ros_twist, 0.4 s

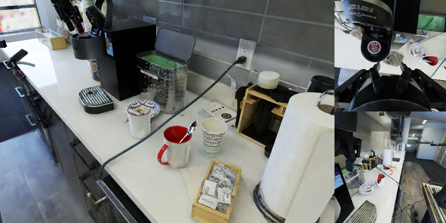R 570 373 341, 27 3 -96, 13 -99 1, 64. Camera 227 -560 545, 56 63 -53, 75 -66 1

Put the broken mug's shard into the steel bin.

twist: {linear: {x: -0.012, y: -0.238, z: -0.126}, angular: {x: -0.11, y: -0.39, z: -0.98}}
gripper: {position: 0.064}
